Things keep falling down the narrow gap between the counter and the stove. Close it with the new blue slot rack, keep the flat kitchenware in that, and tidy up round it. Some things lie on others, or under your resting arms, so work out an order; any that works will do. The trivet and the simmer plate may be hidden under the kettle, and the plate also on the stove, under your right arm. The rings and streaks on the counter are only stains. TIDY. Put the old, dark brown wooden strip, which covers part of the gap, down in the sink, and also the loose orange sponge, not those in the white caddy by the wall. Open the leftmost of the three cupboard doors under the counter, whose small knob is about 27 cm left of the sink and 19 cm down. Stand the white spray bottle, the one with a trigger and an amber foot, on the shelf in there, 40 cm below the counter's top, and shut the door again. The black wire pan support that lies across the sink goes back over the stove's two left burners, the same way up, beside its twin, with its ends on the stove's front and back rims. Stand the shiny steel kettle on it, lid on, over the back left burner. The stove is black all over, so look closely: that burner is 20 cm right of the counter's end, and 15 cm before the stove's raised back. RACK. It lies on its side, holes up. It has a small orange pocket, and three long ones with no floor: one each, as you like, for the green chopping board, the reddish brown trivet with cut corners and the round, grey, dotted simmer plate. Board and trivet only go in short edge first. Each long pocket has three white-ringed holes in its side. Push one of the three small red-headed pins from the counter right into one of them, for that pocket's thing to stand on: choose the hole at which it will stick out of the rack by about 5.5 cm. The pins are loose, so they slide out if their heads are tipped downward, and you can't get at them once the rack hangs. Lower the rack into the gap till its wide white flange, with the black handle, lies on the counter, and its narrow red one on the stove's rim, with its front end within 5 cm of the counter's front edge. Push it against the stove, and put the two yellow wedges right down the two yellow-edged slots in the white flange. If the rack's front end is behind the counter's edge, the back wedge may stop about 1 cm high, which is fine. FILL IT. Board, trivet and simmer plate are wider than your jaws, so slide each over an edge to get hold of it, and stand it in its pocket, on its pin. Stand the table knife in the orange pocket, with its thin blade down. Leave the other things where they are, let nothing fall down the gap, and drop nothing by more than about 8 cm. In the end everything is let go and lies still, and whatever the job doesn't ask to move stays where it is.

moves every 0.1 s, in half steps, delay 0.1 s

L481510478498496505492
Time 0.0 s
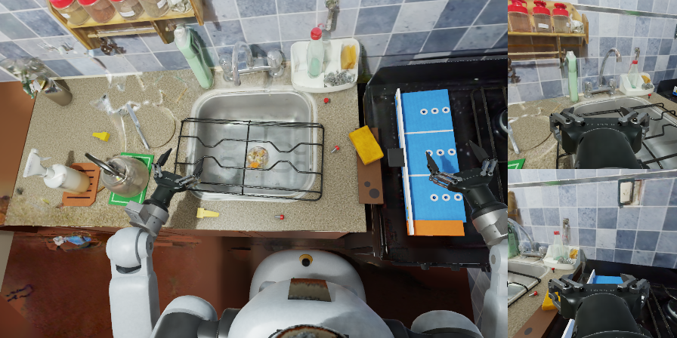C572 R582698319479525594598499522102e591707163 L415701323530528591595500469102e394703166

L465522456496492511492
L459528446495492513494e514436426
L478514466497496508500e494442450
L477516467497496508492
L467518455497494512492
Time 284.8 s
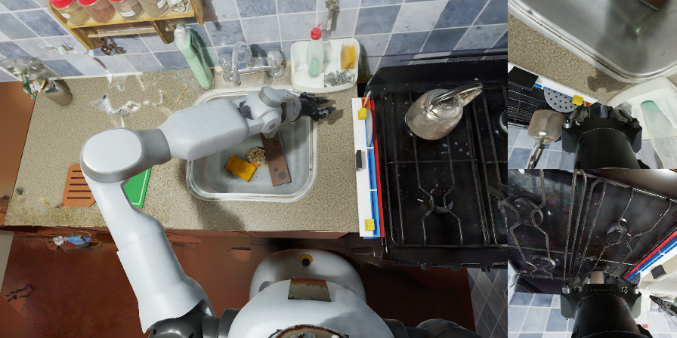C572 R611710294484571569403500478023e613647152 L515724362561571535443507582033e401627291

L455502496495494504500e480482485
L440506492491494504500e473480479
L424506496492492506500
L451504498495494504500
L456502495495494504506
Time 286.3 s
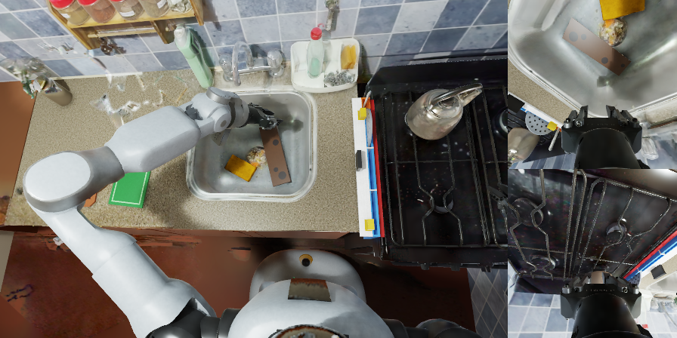C572 R611710294484571569403500478023e613647152 L473729356546584529429515569044e383620276

L452500499495494504500
L452498501495494504500
L437502495492492506500e495478483
L423502499492490506500e496472480
L450500500495494504500
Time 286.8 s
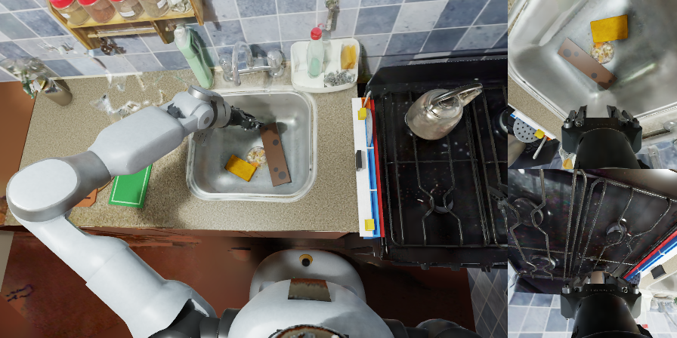C572 R611710294484571569403500478023e613647152 L456730355539588525424516563045e380616271

L450500500495494504506
L437500495492492506506
L421500500491490508505e505468487
L451498502495494504500e518462496
L449498503496494506500
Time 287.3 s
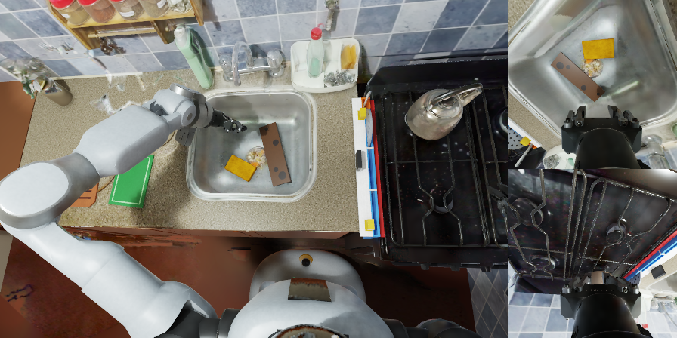C572 R611710294484571569403500478023e613647152 L444731353535591522420517557050e380612269

L435502496492492506500
L422500497492490506500
L450498500495492504500e522466499
L452498499496492506505e535458504
L436496498493494510505
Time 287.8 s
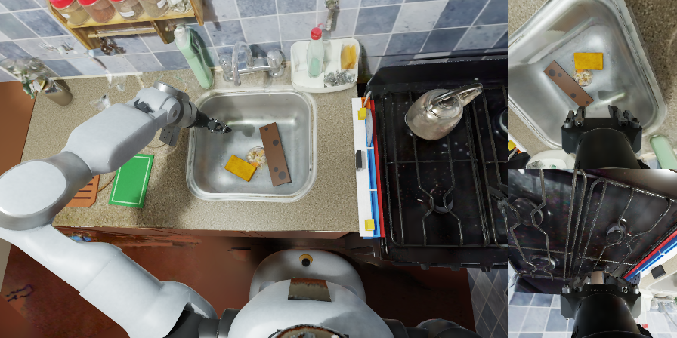C572 R611710294484571569403500478023e613647152 L431732351529594518416517551052e383606268

L420500496492490508500
L450498500495492504500e523476503
L449498498495492504500e534470509
L435496496492494508500
L420498496492490508500
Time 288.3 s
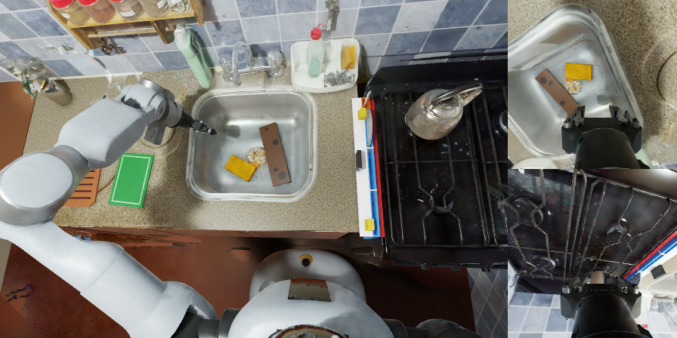C572 R611710294484571569403500478023e613647152 L415732349524596512412516544055e388601269

L450496500496494506500e526482510
L449496498496494506500e537478514
L435496496494492507500
L419498494492488508500
L450498496494494507500e529492516
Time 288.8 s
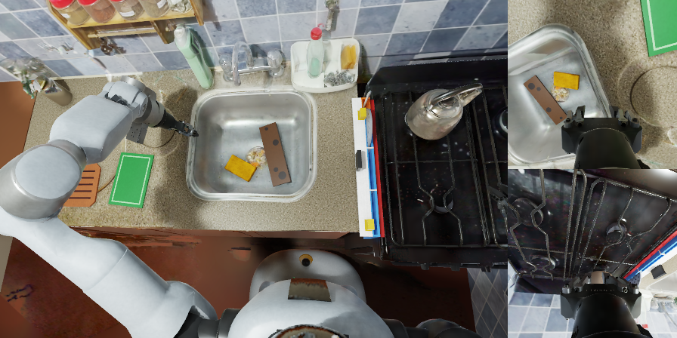C572 R611710294484571569403500478023e613647152 L400732347518598508408514537055e393598271

L451498498496494506500e537488521
L436498493492492508500
L418500488491490508500
L450498496496494506500
L450498496496492506500e531498521
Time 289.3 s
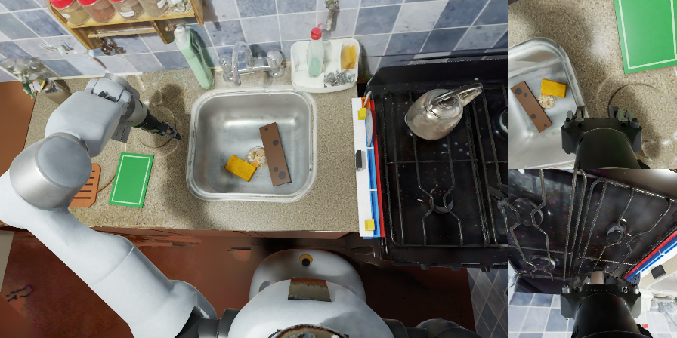C572 R611710294484571569403500478023e613647152 L386732345512599503405511531055e397599274

L439498490494490507500e539502529
L419496490493490510500
L447496495496494506500
L449498494496494506500e520512520
L438498488492492508500e525516526
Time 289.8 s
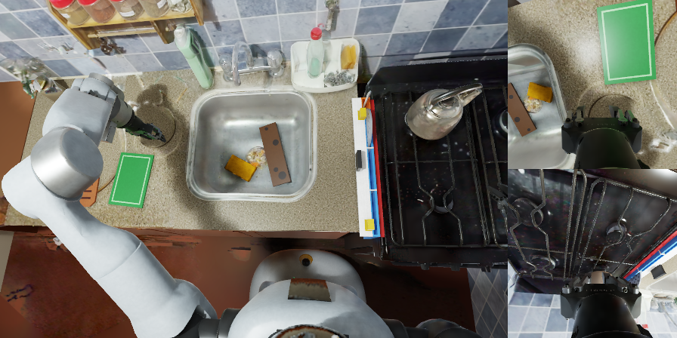C572 R611710294484571569403500478023e613647152 L373732343508600499403508523055e401600278

L425496487491492510500
L447494495496494506500
L459496496498494505500
L461498491496494506500e522516521
L463498490496494506500e528518525
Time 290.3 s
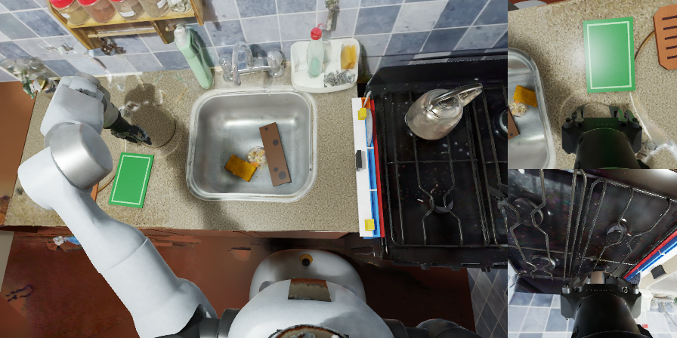C572 R611710294484571569403500478023e613647152 L359731340502600494401503517055e404604282

L466496493496496506500
L474498496
L479498496
L481498495499498503500e519514518
L481498497e527518521
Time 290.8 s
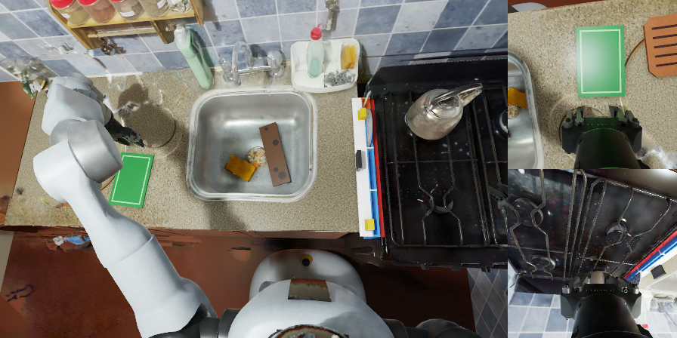C572 R611710294484571569403500478023e613647152 L355731339501600493401502514055e406607285

L481498495497498503500
L481498495
L488500499
L492500497e510508509
Le513506510
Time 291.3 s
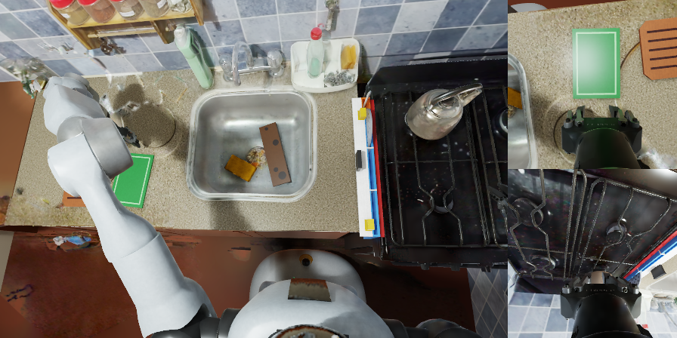C572 R611710294484571569403500478023e613647152 L352731338500600492401501513055e409609288

hold
hold
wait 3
L498516501
L500530500
L503536497498498501500
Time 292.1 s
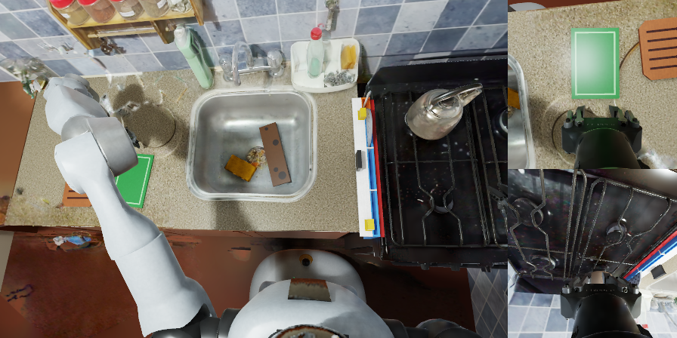C572 R611710294484571569403500478023e613647152 L351734338499600492401500514055e410611289

L502528499e514522516
L502522499e515522515
L500516500
L500514500
L501510502
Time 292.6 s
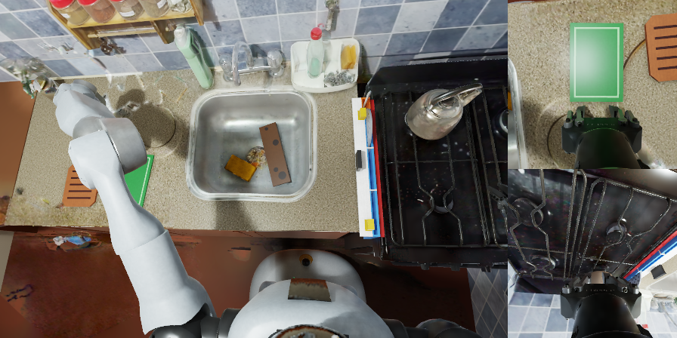C572 R611710294484571569403500478023e613647152 L351739338499600491401500513055e412616292

L503510501
L501514502e511516510
L500516500e514518511
L499508498
L502504499
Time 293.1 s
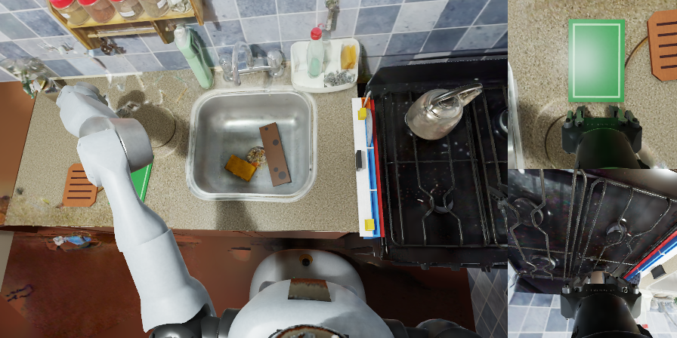C572 R611710294484571569403500478023e613647152 L351741338499600491401500513055e413618293

L502504499
L502504499
L502504499
L502504499
L502504499
L504504498
L504504498
L504504498
L504504498
L504504498
L504504498
L503500497
L503498497
L503498481
L502498469
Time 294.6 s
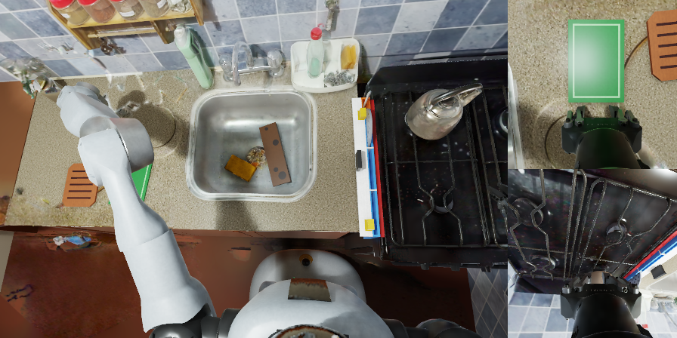C572 R611710294484571569403500478023e613647152 L352741337499600491401500513055e413617293

L500498461
L500498461
L500500461
L500500461
L500498461
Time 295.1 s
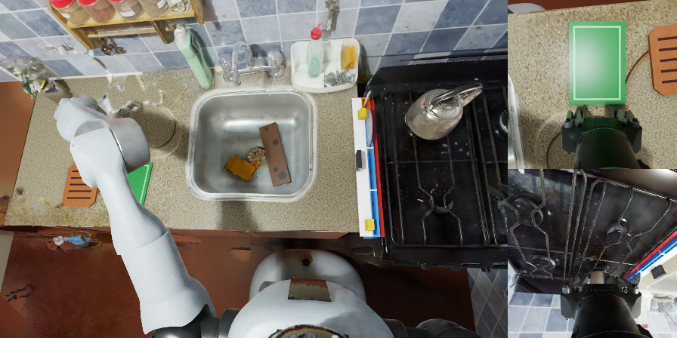C572 R611710294484571569403500478023e613647152 L351741328499600492401500513055e414612291

L499498459
L499500459
L502500460
L502500460
L501500458
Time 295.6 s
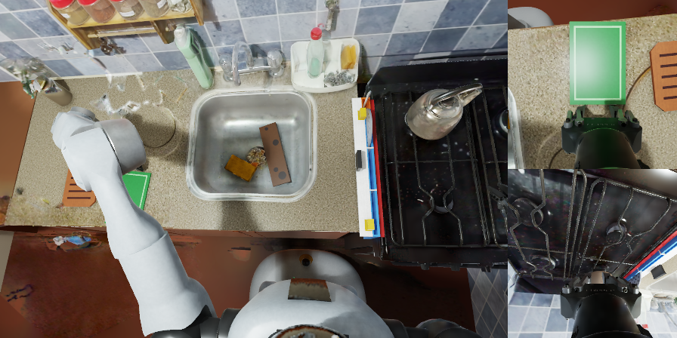C572 R611710294484571569403500478023e613647152 L351741319499600492401500513055e414608289

L499500459
L501500462
L501500473
L500500480
L500500485
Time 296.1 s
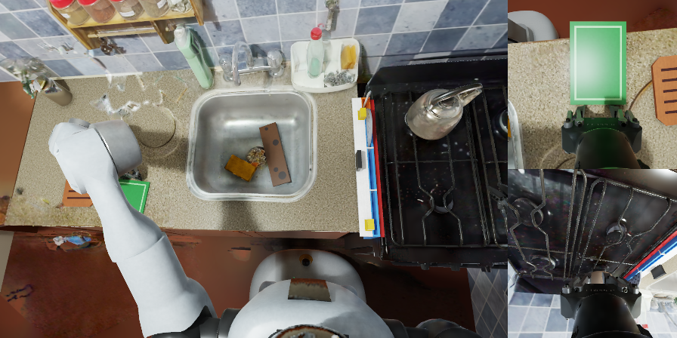C572 R611710294484571569403500478023e613647152 L351741312499600492401500513055e414605287

L501486493e495484489
L501474502e496478486
L500478509
L501492506
hold
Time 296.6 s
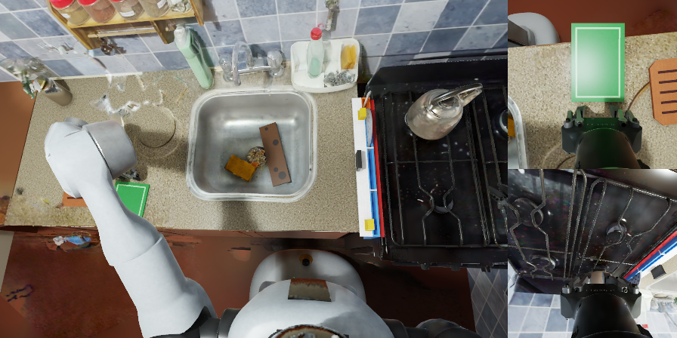C572 R611710294484571569403500478023e613647152 L351738311499600491401500513055e413602285

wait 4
L475484513504500500500
L451472522508498499500
L452474519506498499500
L451486524509498500500
L441492530511496500500
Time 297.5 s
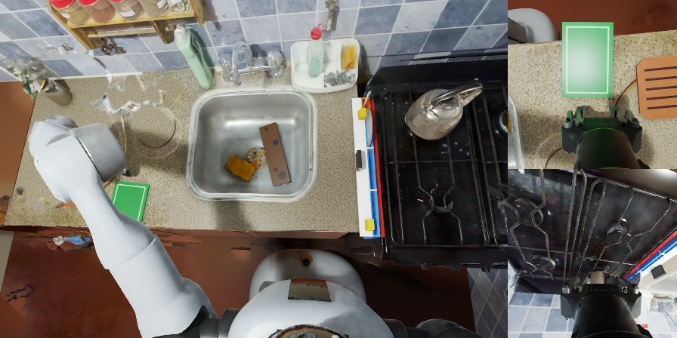C572 R611710294484571569403500478023e613647152 L343734316500600496401501512055e407604284

L429494527511494500500
L429492531511496500500
L429492531511496500500
L428492530511496500500
L428494530512496501500
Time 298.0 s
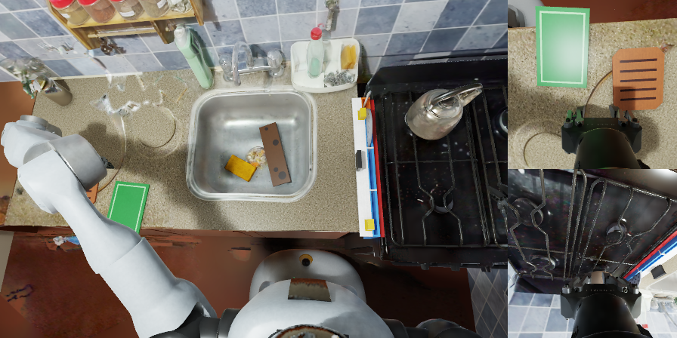C572 R611710294484571569403500478023e613647152 L325732322502600505400502507055e395610281

L429496531513496501500
L436498528513496501500e448536477
L455498517507498501500
L465496515507500501500
L465498515507498501500
